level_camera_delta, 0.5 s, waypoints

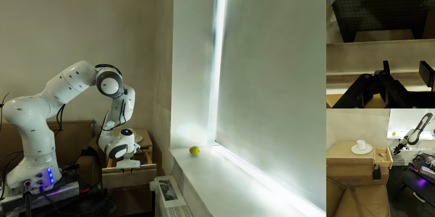R -230 577 1019, -9 92 39, -98 -2 -18, 49. Camera 520, 0 14 99, 100 -2 0

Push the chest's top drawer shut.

R493557526503496498501
